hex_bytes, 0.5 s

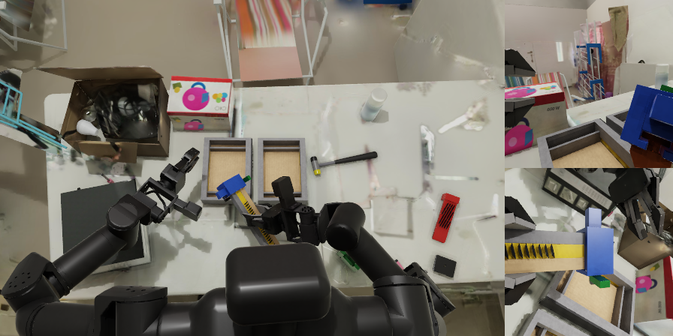R -17 1148 262, -70 64 31, 68 47 57, 50. L -192 1106 426, 51 26 82, -18 97 -19, 25. Camera 1308, -1 94 33, 100 1 0

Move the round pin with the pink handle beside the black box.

7A6795960881710533EA84E48756D45A77CF9F0C5A
